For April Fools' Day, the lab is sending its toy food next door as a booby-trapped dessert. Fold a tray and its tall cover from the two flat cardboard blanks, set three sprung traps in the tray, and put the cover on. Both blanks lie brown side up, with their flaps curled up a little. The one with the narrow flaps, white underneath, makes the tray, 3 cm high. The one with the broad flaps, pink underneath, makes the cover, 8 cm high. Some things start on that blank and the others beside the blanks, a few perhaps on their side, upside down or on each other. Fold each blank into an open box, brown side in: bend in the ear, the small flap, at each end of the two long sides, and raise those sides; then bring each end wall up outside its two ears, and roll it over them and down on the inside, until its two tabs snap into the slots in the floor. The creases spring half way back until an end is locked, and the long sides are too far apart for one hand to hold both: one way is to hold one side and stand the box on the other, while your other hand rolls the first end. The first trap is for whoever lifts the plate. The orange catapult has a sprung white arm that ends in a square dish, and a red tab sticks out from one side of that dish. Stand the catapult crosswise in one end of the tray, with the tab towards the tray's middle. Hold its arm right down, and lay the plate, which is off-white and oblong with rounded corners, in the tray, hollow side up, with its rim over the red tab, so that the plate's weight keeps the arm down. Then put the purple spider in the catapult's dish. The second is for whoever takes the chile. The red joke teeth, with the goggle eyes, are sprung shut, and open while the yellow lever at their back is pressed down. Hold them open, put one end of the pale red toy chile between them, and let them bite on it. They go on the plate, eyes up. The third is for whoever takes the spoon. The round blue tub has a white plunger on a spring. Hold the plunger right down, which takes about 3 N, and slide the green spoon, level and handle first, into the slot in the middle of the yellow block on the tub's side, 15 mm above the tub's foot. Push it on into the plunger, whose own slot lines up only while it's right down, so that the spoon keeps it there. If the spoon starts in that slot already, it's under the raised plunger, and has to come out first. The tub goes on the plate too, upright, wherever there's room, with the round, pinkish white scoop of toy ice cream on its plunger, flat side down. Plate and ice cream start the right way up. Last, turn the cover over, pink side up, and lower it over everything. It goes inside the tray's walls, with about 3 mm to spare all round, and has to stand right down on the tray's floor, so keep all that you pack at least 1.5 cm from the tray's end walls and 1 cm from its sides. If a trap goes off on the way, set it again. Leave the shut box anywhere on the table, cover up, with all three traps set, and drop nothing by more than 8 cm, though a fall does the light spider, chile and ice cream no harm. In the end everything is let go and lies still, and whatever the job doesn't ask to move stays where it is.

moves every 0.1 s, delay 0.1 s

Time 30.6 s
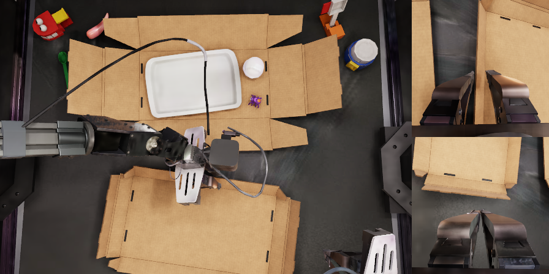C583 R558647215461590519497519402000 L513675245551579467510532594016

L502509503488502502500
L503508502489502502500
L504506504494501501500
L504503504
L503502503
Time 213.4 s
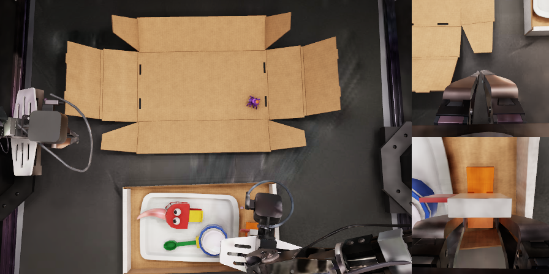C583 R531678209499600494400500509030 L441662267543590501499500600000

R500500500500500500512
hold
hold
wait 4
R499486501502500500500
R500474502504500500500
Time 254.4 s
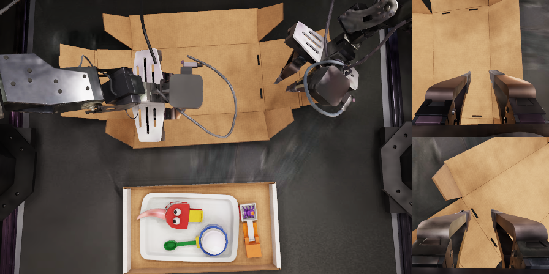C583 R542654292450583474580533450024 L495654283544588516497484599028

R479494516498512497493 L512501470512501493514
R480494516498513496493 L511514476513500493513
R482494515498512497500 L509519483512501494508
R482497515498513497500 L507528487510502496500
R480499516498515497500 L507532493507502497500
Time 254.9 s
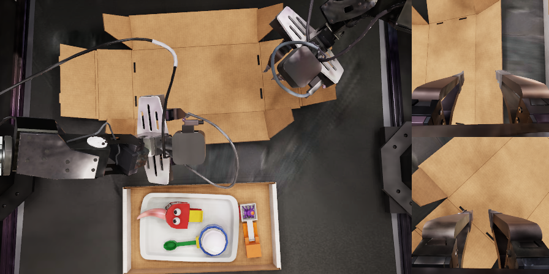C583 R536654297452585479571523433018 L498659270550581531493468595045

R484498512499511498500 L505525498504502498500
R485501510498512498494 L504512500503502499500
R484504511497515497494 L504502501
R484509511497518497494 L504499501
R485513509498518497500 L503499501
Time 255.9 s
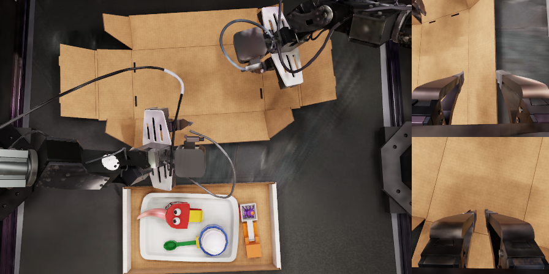C583 R529667304457590492528505404009 L499667269551579534495463593045

R496510500500507500500 L502499501
R497507501500506500491 L503497501
R496506500500506500491 L503498501
R496506500500506500500 L502498500
R496506499500505500500
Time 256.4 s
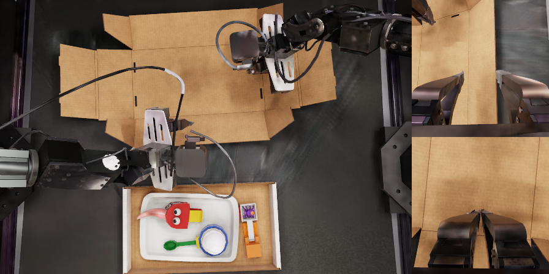C583 R529673305459591495515502401000 L499667269552579534495463593045

R496505499500504500500
R495505500500505500500
R495504500500504500500
R495501500
R496499500
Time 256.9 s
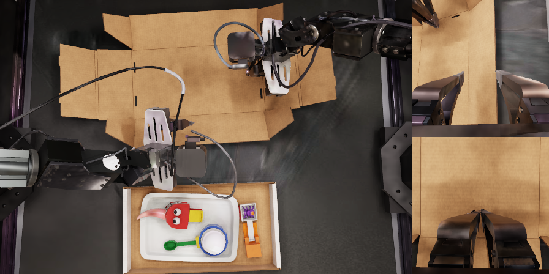C583 R529677304460592496508499400000 L499667269552579534495463593045

R495497500
R495496500
R496496500
R495496500
R496496500
R497496501
R498496501
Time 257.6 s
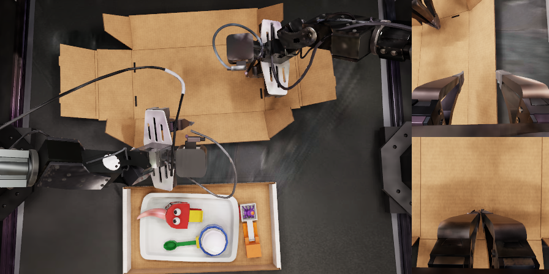C583 R528677304460592496508500400000 L499667269552578534495463593045

R499497502
R498497501
R498497501
R498497501
R499498501
R499498501
R499498501
R499498501
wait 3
R499501500 L499505499
R500502500 L499511499
R500504499 L499516498
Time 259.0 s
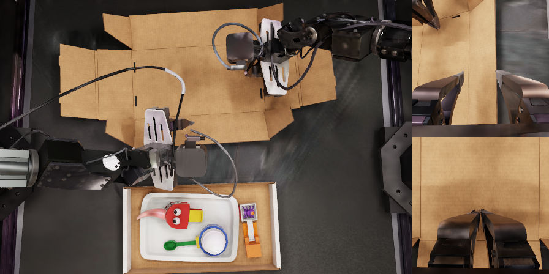C583 R528676304459591497508500400000 L500667269552578534493464593045

R500505499 L497522499
R501507499 L495525499500502502500
R502509497 L495527499501502502500
R504513496 L494520503501502503493
R506518494 L494513507501502503493
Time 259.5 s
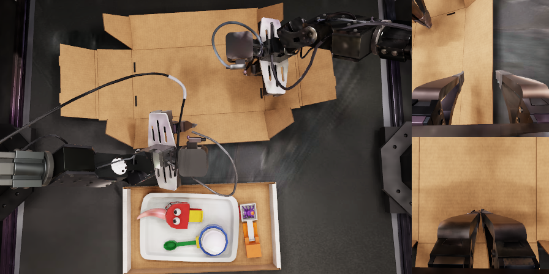C583 R527676305458591498507502400000 L501673269554577534492464593044

R508518493499501497500 L493503510502502503490
R508515493499500497500 L493498513504501503493
R507512494498500497500 L494498509504500502500
R506511494498500497500 L494494509504499501491
R506511495498500497500 L495493509504500501491
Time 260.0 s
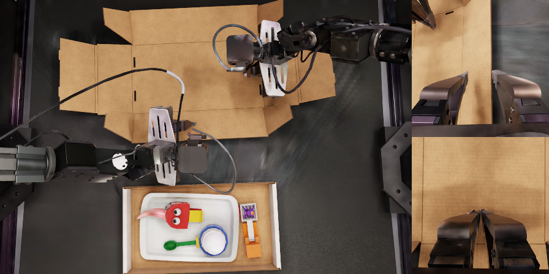C583 R527678305457590500507503400000 L500673272553577536495461592031

R506511495498500497500 L496491508504500501495
R504508496 L495495507
R504506497 L496496507503500500486
R503504497 L497494508504500500486
R502504497 L497494510505500501491
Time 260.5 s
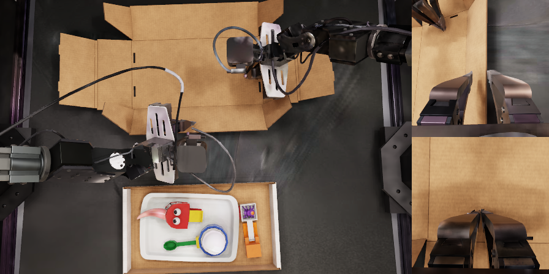C583 R528679304459591499507502400000 L500670273553576539495457590016

R503504497 L496495510505499501500
R502503497 L497496508504499501500
R502503498 L497497507
R502503498 L498498504
R503504497 L499498503
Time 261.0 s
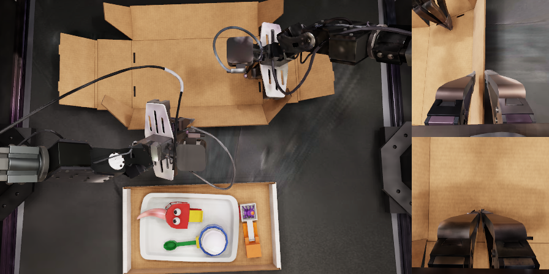C583 R528679304459591499506502400000 L499669276551575542495453588011

R502503498 L499498503
R502503498 L498498503
R503504497 L499498502
R502503498
R503504497
R502503497
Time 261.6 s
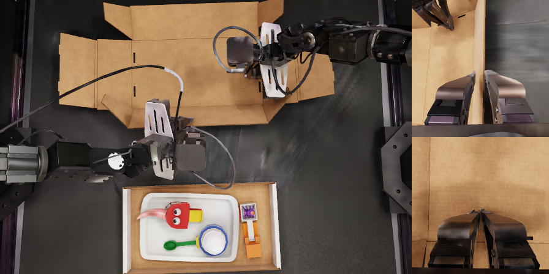C583 R528679304459591499506502400000 L499668276552574543495452588011

R502503498
R502503498
R502503498
R503504497
R502503498
R502503498 L499500500499500500490
R502503498 L499500500500500500490
R502504497 L498502501
R502503498 L499503498
R502503498 L499504498
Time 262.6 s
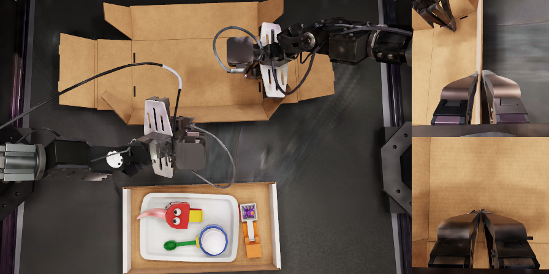C583 R528679304459591499506502400000 L499667277552574543496452587004

R502503498 L499503498
R502504497 L500503498
R502504497 L500502498
R502503498 L499504499
R502504497 L500502499
R502504497 L500502499
R503504497 L499503499
R502504497 L499502500
R502503498 L499503499
R503504497 L500503499
R502504497 L500503499
R502503498 L499504499
R502503498 L499503499
R502503498 L499502500
R502504497 L499503499
R502503498 L500502499
R503504498 L500502499
R502503498 L500503499
R502503498 L500502499
R503504497 L500502499
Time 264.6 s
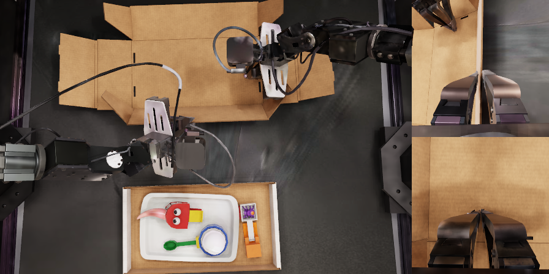C583 R528679304459591499506502400000 L499667277552573544495452587004

R502504497 L500503499
R503504497 L500503499499500500514
R502503498 L500503499499500500510
R502503498 L499502499500501501506
R502503498
R502504497
R502504497
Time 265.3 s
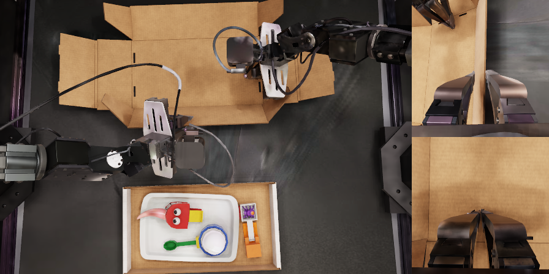C583 R528679304459591499506502400000 L499669277551574543494453588013

R502503498 L500499504
R503504497 L500499506500502500500
R503504497 L499500507
R502503498 L498499511
R502503498 L497498512501501499500
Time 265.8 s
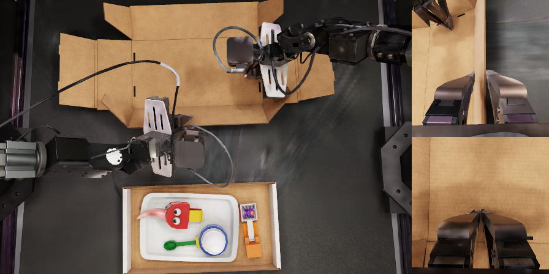C583 R528679304459591499506502400000 L499669277552575541497453588013

R502503498 L498497512
R502503498 L498497509500500499488
R503504497 L499495506500499499488
R503504497 L499495506
R503504497 L500496504
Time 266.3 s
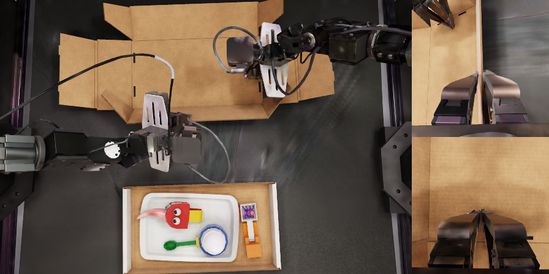C583 R528679304459591499506502400000 L498670279553575541499452588003

R502503498 L500495504
R502503498 L500495504
R502504497 L499496504
R502503498 L501495504
R502503498 L500496503
R502503499 L501497503
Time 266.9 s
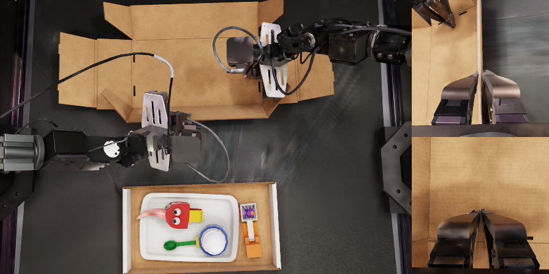C583 R528679304459591499506502400000 L498669280552575541499452588003

R502503498 L501498501
R502503499
R501502498 L500498501
R502503499
R502503499
R502503499
R502503499
R504490505
R506476511
R508464518
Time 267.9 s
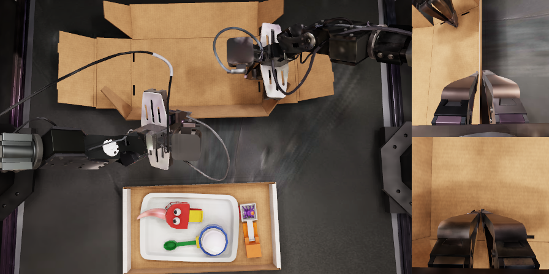C583 R529679303460592497508500400000 L498668280553574542497452588003

R502466520 L501502498
R505454522503501503500 L501490489491501501499
R508441520502501503500 L501479483485501501499
R506450517503501504500 L504476484485500499499
R511448514503502504500 L505473481483499497499
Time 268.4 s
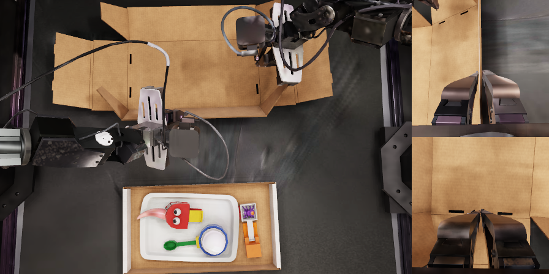C583 R533666307462592495509498400000 L496665279551578535499460591003

R507462509502501503500 L506480484487500498499
R510451508502501503500 L507473480484500498499
R514441508502501503500 L508467477480500498499
R519429507503502503500 L509460471476499498499
R522427506503502503500 L509457471475499498499
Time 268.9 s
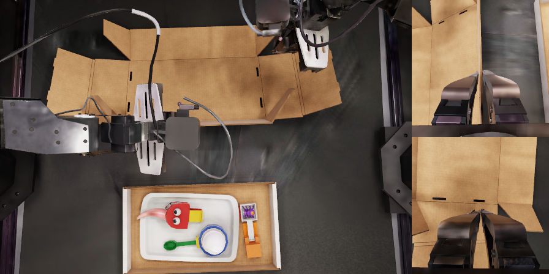C583 R539648308462592495509498400000 L497654271552584516499482598003

R522427506503501503500 L511455470475500498499
R522432495501503502500 L511452475475500498499
R522435485500506502500 L511450478475501499499
R515451474500508502500 L511453483479501498499
R509466468500508502500 L510459485482501498499
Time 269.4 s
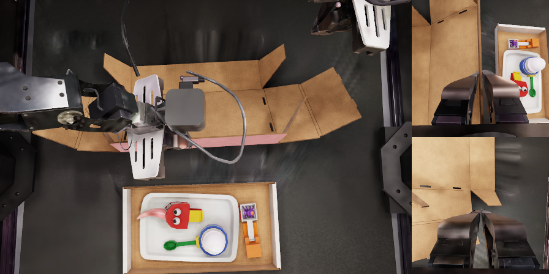C583 R549623305461592496503497400000 L500636262552584486497518598003

R505478463499508502500 L509462486484502498499
R503487474500504502500 L508474490490502498499
R503490473499505501500 L508478493490502498499
R504490470498507501500 L510478495488502498499
R504489462498508501500 L510476496486502498499
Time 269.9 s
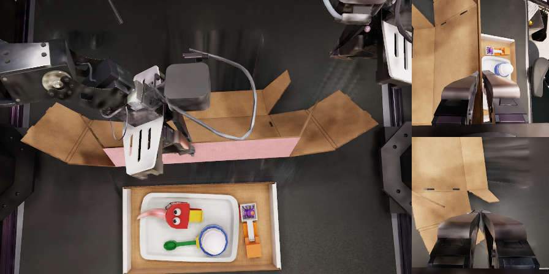C583 R552616291460592498492494400000 L501624258553579469497538592003

R502491473499505501500 L509485498490501499499
R503492473499505501500 L509485497490502499499
R504491470498507500500 L510485496488502499499
R505490462497507500500 L511481497486502498499
R502491473499504501500 L509486498490502498499
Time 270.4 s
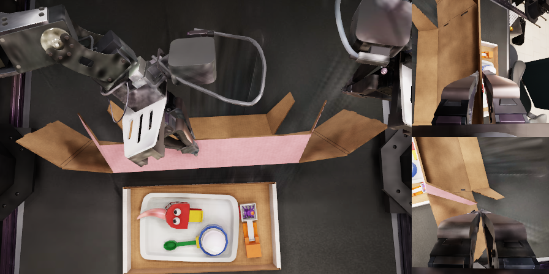C583 R555613277461592499481490402000 L503617258553572455497554584003

R503492474499505501500 L508494499491502498499
R504492471498507501500 L507502499490502498499
R504491462498507500500 L508505501488501499499
R502493474499504500500 L506506500491501499499
R502493473499505500500 L505508500491501499499
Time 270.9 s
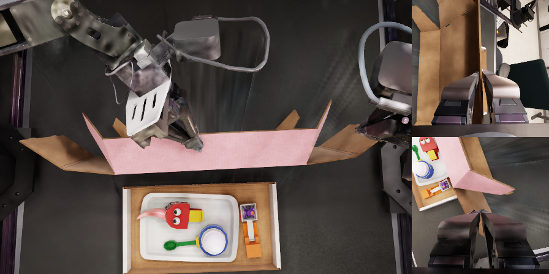C583 R557610262461592498471486405000 L504615259554564445498566575003

R503493472498508500500 L503513499490502500499
R504491462498508501500 L503516500488501500499
R502492474499504501500 L503513501492501500499
R501497478498509501500 L503515501490501501499
R501499480495516501500 L503519502487501501499
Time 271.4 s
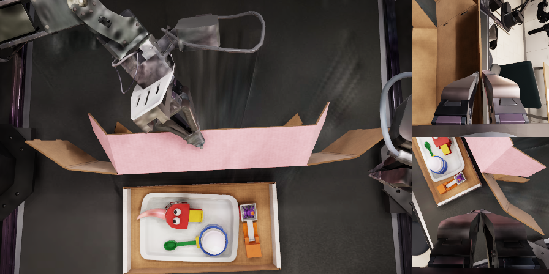C583 R560609249462592499460482410000 L505618260554556438499575566003

R500505482494519500500 L503522503484500501499
R500509489494519500500 L503524503484500501499
R499513497494520500500 L502524502484500501499
R497514499493519501500 L502523501484501501499
R497515502493519500500 L502522501484501500499
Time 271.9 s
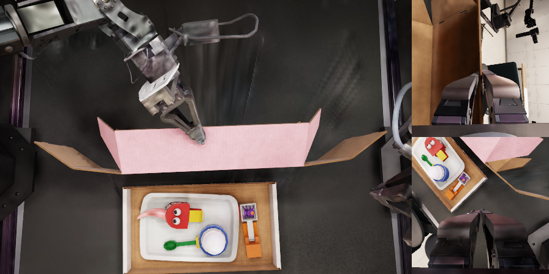C583 R562612243463593500435474429000 L505625261554542427499587549003

R497515504493520500500 L502523501484500500499
R497516505493521500500 L501523501485500500499
R497516506493521500500 L501522501486500500499
R497517508493521500500 L502522501487500500499
R497517508493521500500 L501522500488500501499
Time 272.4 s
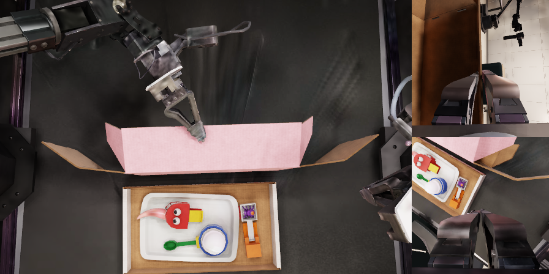C583 R562620243464593500416468456000 L505633263554526420499595531003

R497515508494519500500 L501521500489500500499
R497512507495516500500 L501521500490500501498
R496509506496513500500 L501518500491500500498
R496507505498509500500 L501517500494500500499
R497506506498509500500 L500515500
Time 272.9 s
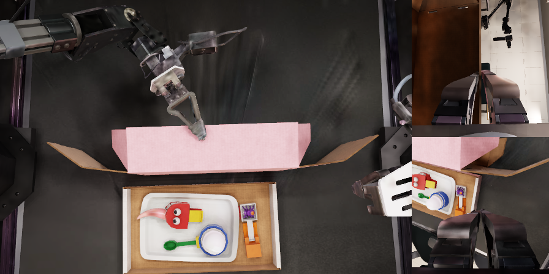C583 R562626244465594500408466481000 L505638264554513417499599515003

R497507506498509500500 L501512499
R497508506497510500500 L501511499
R496508505497511500500 L500512499
R497506506498509499500 L501512499
R497503504499504500500 L500512499
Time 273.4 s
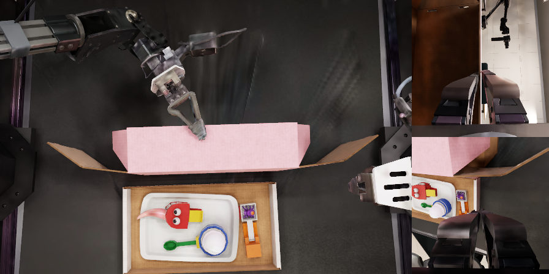C583 R562629245465594500406465495000 L505639264554511417499599513003

R497501504 L500511499
R497501505 L500511498
R496500504 L500512499
R497500504 L500511499
R497500503 L501511499
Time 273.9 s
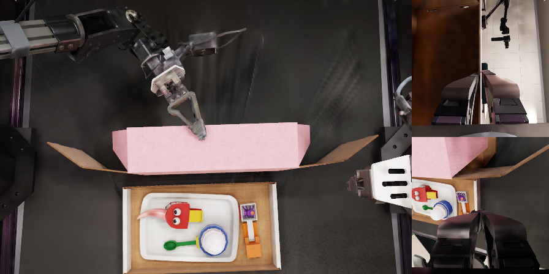C583 R562630245465594500406465498000 L505639264554511417499599513003

R497499502 L501511499
R498499502 L500511499
L501511499
L500512499
R499498500 L500511499
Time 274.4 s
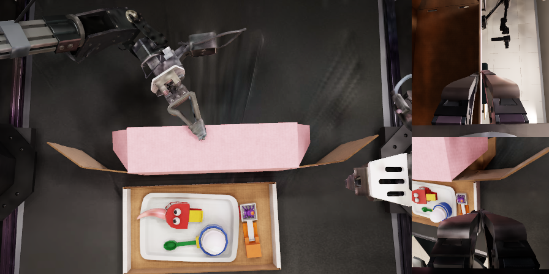C583 R562630246466594501406466498000 L505639264554511417499599513003

R499498500 L500512499
L501512499
L501511498
L500512499
L501512498
L501511498
L501511496
L501511492
L501512490
L501511489
L501510489503501500498
L501509491504501499498
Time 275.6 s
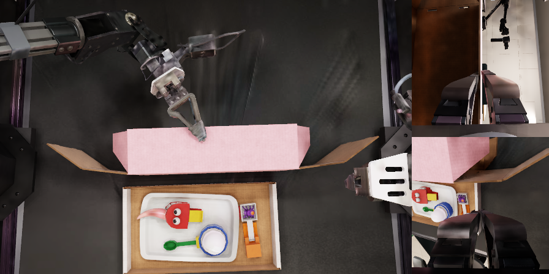C583 R561630246465594501406465498000 L505639263555511417499599512003

L501509492503501499498
L500510492
L500509492
L501510493
L500509493
L500509493
L500509493
L501508490505501499498
L500507487507501499498
L500508488507501500498
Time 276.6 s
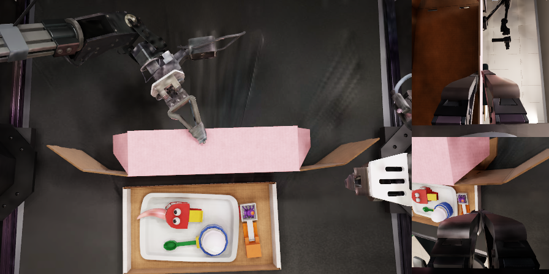C583 R561630246465594501406465498000 L505639262555512417499599514003

L500508490505501500498
L500509493503501500498
L500510494
L500510494
L500509494
L500510494
L500509494
L500509494
R500515498 L500510494
R501530496501499499500 L500509494
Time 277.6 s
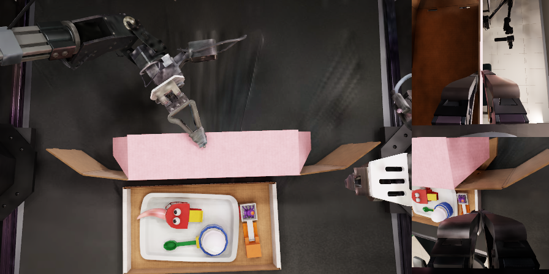C583 R561630246465594501406465498000 L505639260555515418499599517003

R502528496 L500510494
R503533494 L500509495
R504538493501498499500 L500509494
R504531494 L500509494
R504533494 L500509494
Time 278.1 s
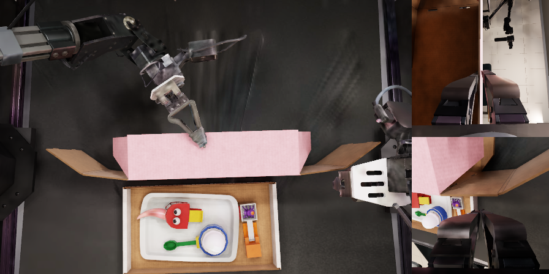C583 R561641245464593501407464497000 L505639260555515418499599517003

R504538496500498499500 L500509495
R503530506497498500500 L500510495
R502517517493499502500 L500510494
R502507527491502504500 L500510494
R502504528490503504500 L500509494
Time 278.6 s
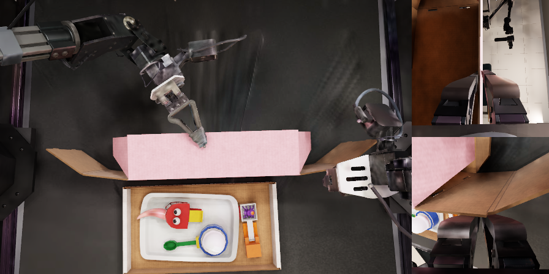C583 R560651247463593496407462495000 L505639260555515418499599517003

R501503524488503505500 L500509494
R500503522485503506500 L501509495
R499504518482505507500 L500509494
R498505514479506507500 L500509494
R497506511477506508500 L500510494
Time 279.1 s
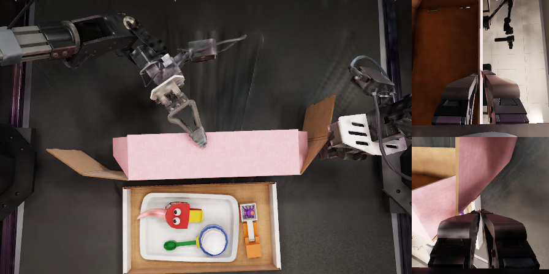C583 R559651259454586480412453503000 L505639261555515418499599517003

R496506510476505508500 L500509494
R495507510476506508514 L500510494
R495509509476506507505 L500509494
R494509510476507508505 L500509494
R493509510476507508500 L500510493
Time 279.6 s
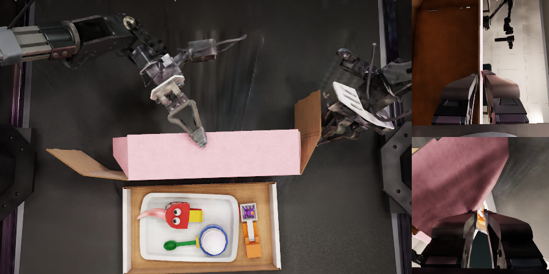C583 R557654265444571457417450525005 L505639261555515418499599517003

R490507511477507508508 L500509494
R488507512477507507506 L500509494
R483506512479507507519 L500510495
R481505512481507506516 L500510494
R476502508485505505527 L500509494
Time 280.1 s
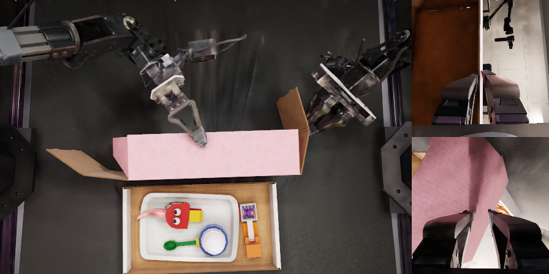C583 R552659270435549443424455548021 L505639261555515418499599517003

R474500506487504504520 L500510494
R473498499488500502525 L500509494
R473496493488497500516 L500509494
R481494488489490496512 L500509494
R489492485490485493505 L500510494
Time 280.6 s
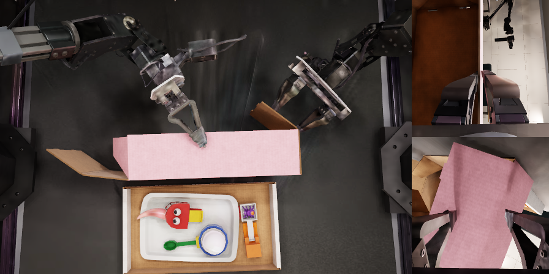C583 R542661273433538436426465557059 L505639261555515418499599517003

R495492485491481492500 L500509494
R498492484492479492500 L499510494
R499493485492478493493 L500510494
R501493484492478493493 L500509494
R502493484493478493490 L500509494
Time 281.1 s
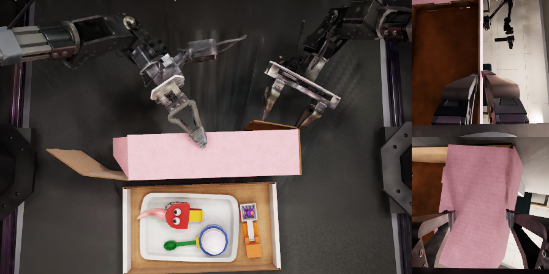C583 R540660269457536417410482539058 L505639261555515418499599517003

R502493484493478492493 L500510494
R503493483495477492491 L500509495
R503493483496477493493 L500510495
R504493479497479494490 L500509495
R504494475498482495493 L500509495
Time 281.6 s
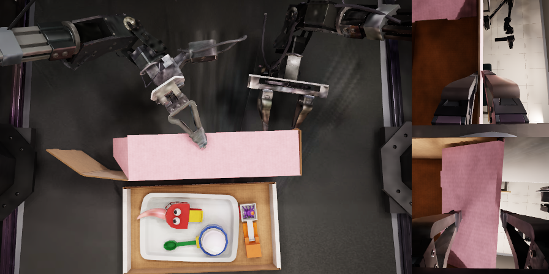C583 R541660266489533406401496510044 L505639260555515418499599517003

R503494473499488497489 L499510496
R502494474499494499492 L500509496
R502493477499497500495 L500508497
R503493478 L500508498
R502492483 L500508497
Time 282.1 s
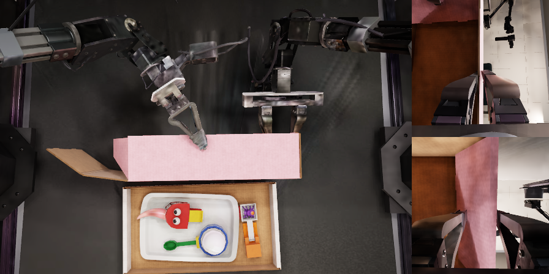C583 R543661259502533406400500498032 L506639260555515418499598517003

R503491484499499501494 L500508497
R504490485500499501494 L500508497
R505490484 L500508498
R506490483 L500508498
R505490485 L500508498
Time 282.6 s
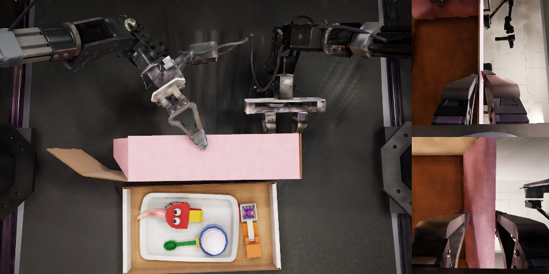C583 R544661256502533406400501498027 L506639259555515418499598517003

R503491488 L500508498
R502491490 L500508498
R502490490 L500508498
R502490491 L499508498
R503491491 L500508498
